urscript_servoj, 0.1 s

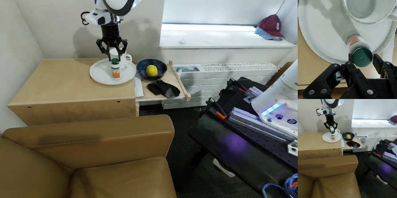R joints 16 47 13 -82 -13 127 -110, 644 327 161, 0 -1 -100, -61 -79 1, 38. Camera 109 626 509, 47 -50 -73, -68 -73 6
servoj([0.2874, 0.8128, 0.2338, -1.4366, -0.2305, 2.2135, -1.9216])
rq_move(140)

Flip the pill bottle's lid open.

servoj([0.3014, 0.8016, 0.2218, -1.4548, -0.2499, 2.2345, -1.9012])
rq_move(169)
